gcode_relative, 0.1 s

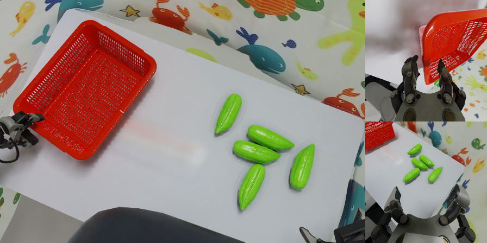R 307 -287 217, 68 53 -50, 62 -79 0, 121. L 271 453 107, 47 -19 -86, 84 -20 50, 48. Camera 197 8 1013, 24 9 -97, 36 -93 0

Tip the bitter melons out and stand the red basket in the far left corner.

T2 G91 G1 X-10.2 Y3.7 Z19.1 A0.0 B0.0 C0.0 S48.1
